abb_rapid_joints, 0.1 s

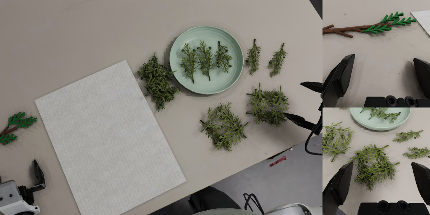R joints 16 -58 -30 22 32 5 76, 227 -343 93, 72 50 -48, 59 -81 3, 82. L joints -2 33 21 30 -17 -5 -32, 332 336 15, 96 -4 -28, -7 -99 -10, 82. Camera 89 54 926, 27 -11 -96, -36 -93 0
T_ROB_R: MoveAbsJ [16.1,-57.9,-29.6,22.3,32.1,4.7,75.7], vmax, fine, tool0;
T_ROB_R: g_MoveTo 82.2;
T_ROB_L: MoveAbsJ [-1.7,33.4,21.1,30.0,-16.7,-5.0,-32.2], vmax, fine, tool0;
T_ROB_L: g_MoveTo 82.2;

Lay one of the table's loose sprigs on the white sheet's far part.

T_ROB_R: MoveAbsJ [20.4,-62.4,-28.2,18.0,36.2,6.7,74.7], vmax, fine, tool0;
